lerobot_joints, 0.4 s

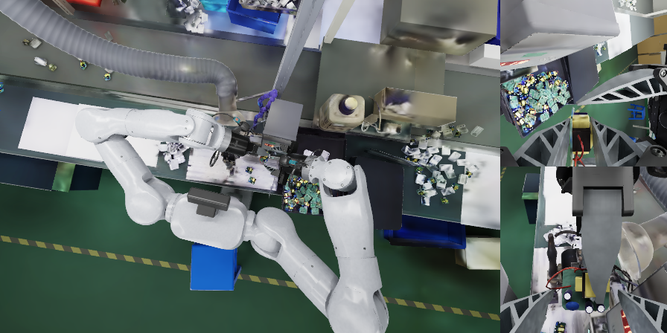R joints -59 47 68 -132 93 -3 63, 234 -134 462, 14 77 -63, 99 -8 11, 50. L joints -11 -43 -12 -129 166 10 42, 237 -123 460, -1 -84 -55, -13 -54 83, 16. Camera 124 -97 1142, 10 2 -100, 23 -97 0
{"right_j1.pos": -58.7, "right_j2.pos": 47.4, "right_j3.pos": 68.2, "right_j4.pos": -132.5, "right_j5.pos": 92.8, "right_j6.pos": -2.7, "right_j7.pos": 62.7, "right_grip.pos": 60, "left_j1.pos": -11.3, "left_j2.pos": -43.3, "left_j3.pos": -11.9, "left_j4.pos": -129.4, "left_j5.pos": 165.7, "left_j6.pos": 10.4, "left_j7.pos": 42.4, "left_grip.pos": 19}

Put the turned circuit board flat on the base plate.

{"right_j1.pos": -59.9, "right_j2.pos": 46.7, "right_j3.pos": 69.1, "right_j4.pos": -133.6, "right_j5.pos": 92.8, "right_j6.pos": -2.7, "right_j7.pos": 60.7, "right_grip.pos": 22, "left_j1.pos": -11.3, "left_j2.pos": -43.3, "left_j3.pos": -11.9, "left_j4.pos": -129.4, "left_j5.pos": 165.7, "left_j6.pos": 10.5, "left_j7.pos": 42.4, "left_grip.pos": 1}
